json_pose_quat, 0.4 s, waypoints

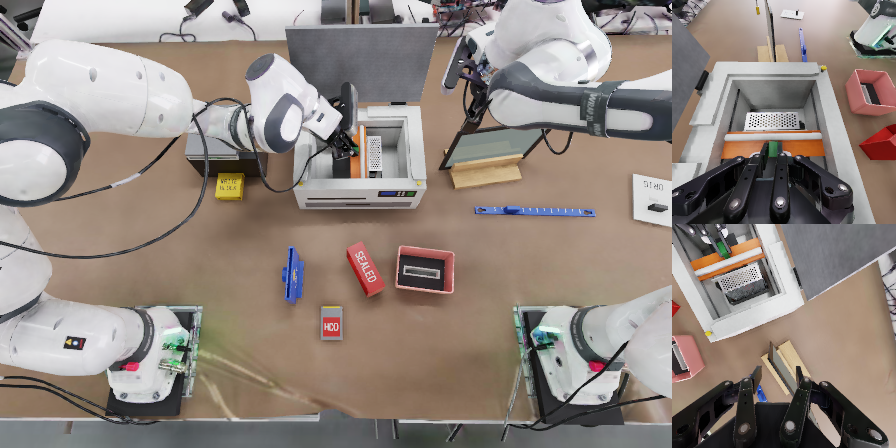R 484 -271 244, 10 -4 -99, 92 -39 11, 55. L 469 6 132, 0 -53 -85, -100 2 0, 14. Camera -14 35 938, 32 2 -95, 0 -100 -2
{"right": {"position": [0.484, -0.271, 0.244], "rotation": [0.045, 0.832, 0.552, 0.029], "gripper": 0.055}, "left": {"position": [0.469, 0.006, 0.132], "rotation": [0.195, 0.674, -0.686, 0.195], "gripper": 0.014}}

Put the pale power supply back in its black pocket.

{"right": {"position": [0.488, -0.322, 0.251], "rotation": [0.011, 0.756, 0.655, 0.010]}, "left": {"position": [0.467, -0.038, 0.132], "rotation": [0.202, 0.673, -0.686, 0.187], "gripper": 0.000}}
